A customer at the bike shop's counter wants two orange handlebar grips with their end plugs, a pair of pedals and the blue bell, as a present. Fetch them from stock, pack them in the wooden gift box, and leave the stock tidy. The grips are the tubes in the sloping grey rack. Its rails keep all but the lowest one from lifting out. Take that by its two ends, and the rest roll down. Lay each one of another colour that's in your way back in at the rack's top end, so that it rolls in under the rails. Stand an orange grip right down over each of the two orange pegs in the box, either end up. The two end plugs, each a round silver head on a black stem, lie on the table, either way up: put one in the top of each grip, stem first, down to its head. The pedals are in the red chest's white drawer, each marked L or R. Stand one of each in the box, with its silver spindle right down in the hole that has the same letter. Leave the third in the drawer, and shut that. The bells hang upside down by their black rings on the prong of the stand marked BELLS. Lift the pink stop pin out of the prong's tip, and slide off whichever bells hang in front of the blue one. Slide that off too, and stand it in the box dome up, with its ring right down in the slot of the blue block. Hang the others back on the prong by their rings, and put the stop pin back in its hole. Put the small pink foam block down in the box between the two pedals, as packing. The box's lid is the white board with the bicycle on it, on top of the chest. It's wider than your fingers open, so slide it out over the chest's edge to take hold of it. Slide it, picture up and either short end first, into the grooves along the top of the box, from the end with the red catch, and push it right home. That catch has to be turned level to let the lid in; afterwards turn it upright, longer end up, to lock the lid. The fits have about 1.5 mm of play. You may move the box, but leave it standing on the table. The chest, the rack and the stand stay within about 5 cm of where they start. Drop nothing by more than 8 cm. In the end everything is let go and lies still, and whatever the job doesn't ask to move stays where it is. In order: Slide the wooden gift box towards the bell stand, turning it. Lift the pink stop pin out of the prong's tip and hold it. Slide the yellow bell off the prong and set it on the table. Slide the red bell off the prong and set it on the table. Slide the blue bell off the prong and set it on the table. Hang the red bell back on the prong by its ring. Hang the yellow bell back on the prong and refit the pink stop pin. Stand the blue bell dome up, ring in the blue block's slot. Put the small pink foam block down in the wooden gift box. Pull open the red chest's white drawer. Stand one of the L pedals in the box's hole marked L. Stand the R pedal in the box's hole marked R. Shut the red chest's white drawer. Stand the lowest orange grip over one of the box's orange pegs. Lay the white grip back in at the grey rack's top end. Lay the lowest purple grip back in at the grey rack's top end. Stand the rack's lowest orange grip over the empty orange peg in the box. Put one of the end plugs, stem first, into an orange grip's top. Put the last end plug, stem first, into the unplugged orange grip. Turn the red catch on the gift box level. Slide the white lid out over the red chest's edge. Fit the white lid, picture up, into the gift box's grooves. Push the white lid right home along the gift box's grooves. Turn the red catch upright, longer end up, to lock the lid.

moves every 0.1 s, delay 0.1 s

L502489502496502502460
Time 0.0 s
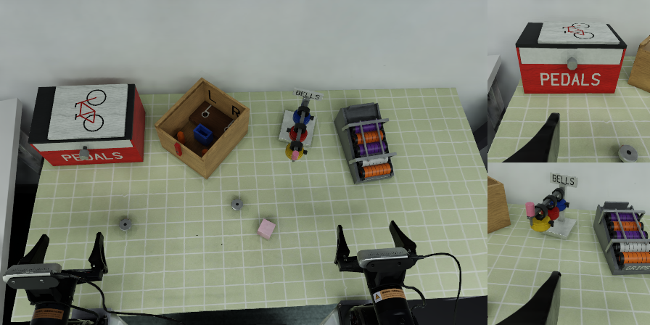C565 R566685300496530595599492506101 L418686295499525597600498502100

L504477505492503503460
L509462514487506505460
L512453521484507506467
L516454533482510508480
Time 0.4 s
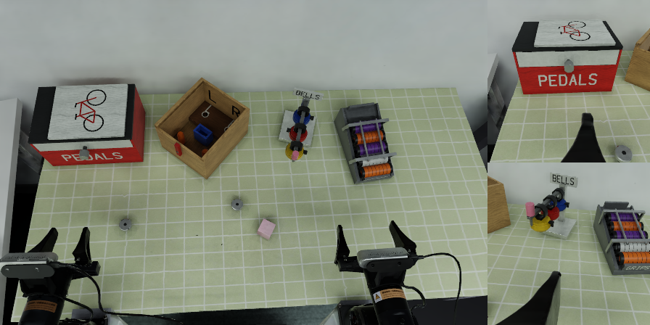C565 R566685300496530595599492506101 L419678298501535594600500499048

L518458540482510508493
L518470542483510507500
L518479541485509506500
L518485538487509505500
